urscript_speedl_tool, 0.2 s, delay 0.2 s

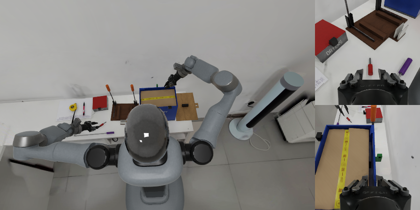R 58 1060 764, -57 82 -4, -7 0 100, 20. L -486 1277 542, 48 75 46, 70 0 -71, 39. Camera 1323, 0 87 50, 100 0 0

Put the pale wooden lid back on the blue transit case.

speedl(in_tool([0.014, -0.002, -0.037, 0.00, 0.00, 0.00]), a=5) # right
rq_move(199) # right
speedl(in_tool([0.000, 0.000, 0.000, 0.00, 0.00, 0.00]), a=5) # left
rq_move(158) # left
